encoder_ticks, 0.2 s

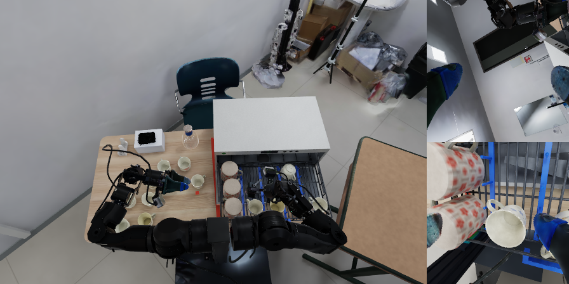R joints -24 68 9 127 89 -31 -60, 203 -176 208, 26 34 -90, -5 -93 -37, 91. L joints -54 -81 55 104 18 31 -80, 186 104 418, -21 -97 -12, 52 0 -85, 91. Camera -129 16 1263, 50 -2 -87, -7 -100 -2
1774,2817,2147,3487,3061,1701,1365,91,1431,1125,2678,3230,2250,2401,1143,91

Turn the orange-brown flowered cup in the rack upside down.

1516,2719,2487,3530,2955,1773,1207,91,1431,1125,2678,3230,2250,2401,1143,91
